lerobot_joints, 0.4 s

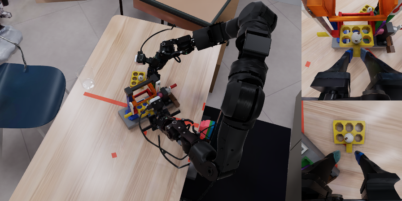R joints 34 25 -51 56 46 -9 -46, 360 -155 43, 36 8 -93, 20 -98 -1, 38. L joints -1 -36 42 91 -26 -4 17, 273 61 95, 59 -52 -62, -66 -75 0, 17. Camera 99 646 1151, 16 -52 -84, -95 -30 0
{"right_j1.pos": 33.5, "right_j2.pos": 24.6, "right_j3.pos": -50.6, "right_j4.pos": 56.1, "right_j5.pos": 45.9, "right_j6.pos": -9.0, "right_j7.pos": -46.2, "right_grip.pos": 42, "left_j1.pos": -0.8, "left_j2.pos": -35.5, "left_j3.pos": 41.6, "left_j4.pos": 91.1, "left_j5.pos": -25.8, "left_j6.pos": -3.9, "left_j7.pos": 16.8, "left_grip.pos": 19}

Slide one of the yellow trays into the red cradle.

{"right_j1.pos": 33.5, "right_j2.pos": 24.6, "right_j3.pos": -50.6, "right_j4.pos": 56.1, "right_j5.pos": 45.9, "right_j6.pos": -9.0, "right_j7.pos": -46.2, "right_grip.pos": 41, "left_j1.pos": -2.8, "left_j2.pos": -33.3, "left_j3.pos": 42.1, "left_j4.pos": 88.8, "left_j5.pos": -25.3, "left_j6.pos": -4.3, "left_j7.pos": 16.1, "left_grip.pos": 0}
